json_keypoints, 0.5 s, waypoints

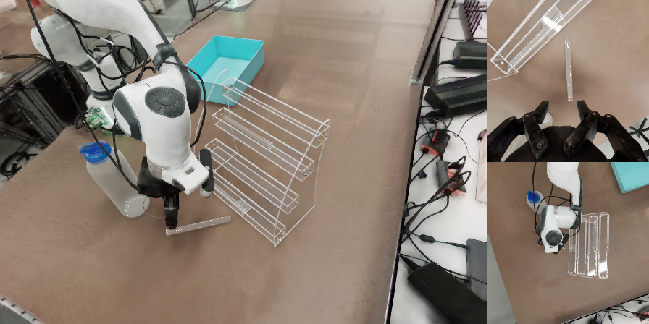R 461 -325 72, -22 -13 -97, 55 -84 -2, 63. Camera 875 -596 734, -35 55 -75, 90 41 -12
{"arm": {"points": [487.7, -309.9, 188.1, 438.3, -290.3, 72.8, 483.8, -359.8, 71.4]}}

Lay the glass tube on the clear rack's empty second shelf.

{"arm": {"points": [489.9, -319.6, 176.1, 440.5, -302.7, 60.3, 487.9, -370.9, 59.9]}}
